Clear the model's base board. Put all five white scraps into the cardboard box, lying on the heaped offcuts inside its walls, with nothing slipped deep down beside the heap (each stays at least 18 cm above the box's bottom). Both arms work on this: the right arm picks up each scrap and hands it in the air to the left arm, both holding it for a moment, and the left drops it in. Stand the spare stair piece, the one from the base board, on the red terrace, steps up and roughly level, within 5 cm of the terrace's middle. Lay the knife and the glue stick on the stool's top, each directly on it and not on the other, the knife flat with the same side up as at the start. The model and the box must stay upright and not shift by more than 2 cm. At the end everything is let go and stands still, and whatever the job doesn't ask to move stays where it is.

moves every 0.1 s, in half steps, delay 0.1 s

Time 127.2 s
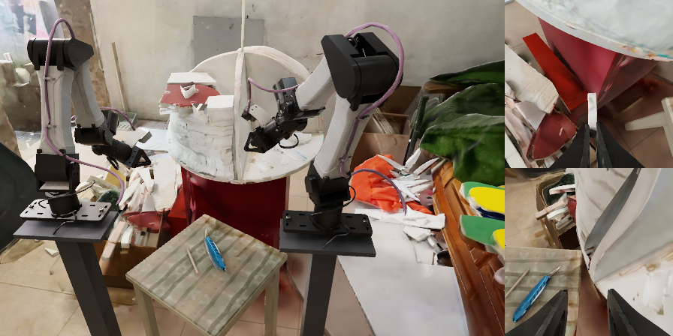C531 R503619473436567538553502585029 L409655516546569555579495439005

R527504549499522491500 L461526566505470504496
R529502555499524491500 L459528570505468504496
R534504566499526491500 L454542581504462502496
R528502554500520493500 L461530564504470502496
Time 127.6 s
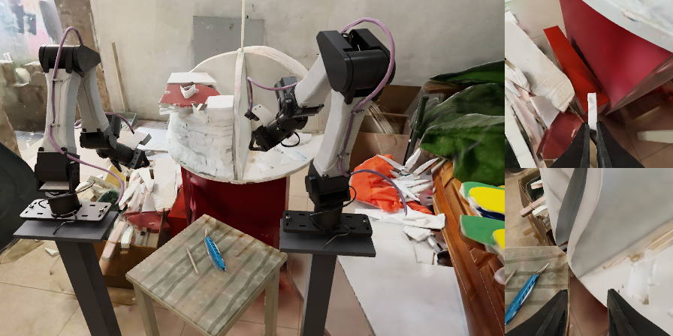C531 R506621478443570542560502580029 L404661525537570561587497451005

R529504553499522491507 L460530562504468502496
R529504555499522491507 L459532567504466502496
R533506565498526490500 L454544581502462503496
R528506551499522491500 L462532558501470502496
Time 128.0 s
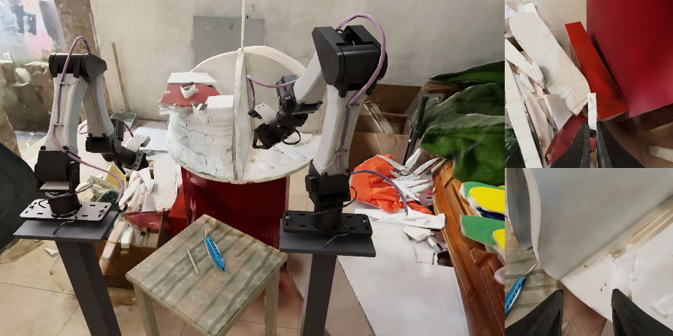C531 R509622484449573545567501574036 L400668534527571566593498464005

R530508550499522491500 L463532555501468502496
R532508553497524492500 L462538558500466503496
R536510565496528491500 L459552570500462503496
R538510569495528489500 L459558570500460503496
